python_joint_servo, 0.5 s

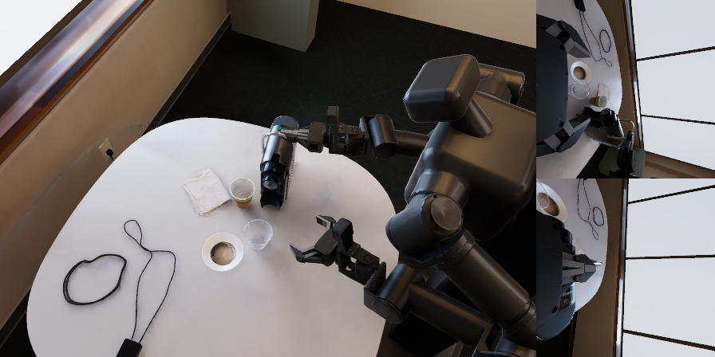R joints 9 -16 29 -123 -10 23 -15, 461 -28 308, 93 34 -12, 34 -94 1, 0. L joints 71 10 6 -149 7 1 -2, 254 232 301, 96 -13 -26, -14 -99 -2, 107. Camera 57 726 1333, 29 -47 -83, -84 -54 2
right.servo_j([0.160, -0.277, 0.505, -2.155, -0.180, 0.394, -0.255])
right.gripper.move(0.000)
left.servo_j([1.240, 0.180, 0.108, -2.597, 0.119, 0.026, -0.030])
left.gripper.move(0.107)

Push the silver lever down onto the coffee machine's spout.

right.servo_j([0.117, -0.237, 0.697, -2.019, -0.126, 0.260, -0.395])
